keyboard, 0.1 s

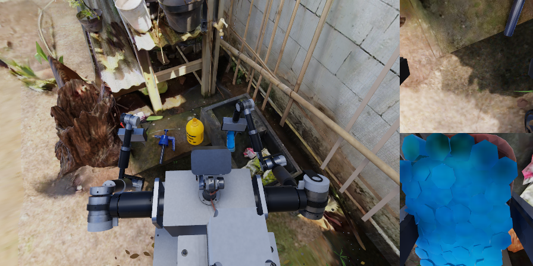R 207 1200 735, -3 100 0, 100 3 -6, 48. L -397 1190 652, 0 100 0, 100 0 0, 82. Camera 1450, 0 85 53, 100 0 0

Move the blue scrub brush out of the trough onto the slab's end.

R> a8 s7 e5 x43
